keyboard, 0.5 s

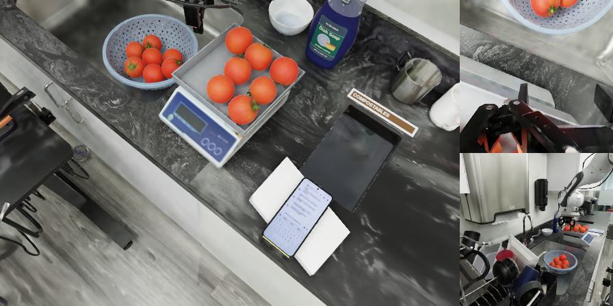R -26 539 571, 4 100 5, 27 -6 96, 72. Camera 672, 5 91 41, 100 -6 0

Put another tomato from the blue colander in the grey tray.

> a38 f46 w17 k1 e10 j1 x1
